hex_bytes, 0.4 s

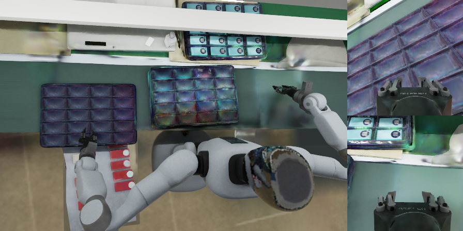R 842 1218 292, -4 88 47, 100 1 8, 61. L -285 1320 23, -15 77 62, 89 37 -25, 37. Camera 1376, 15 98 8, 99 -15 0

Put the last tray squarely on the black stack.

800800800800800800653990768A2168E699402A6F
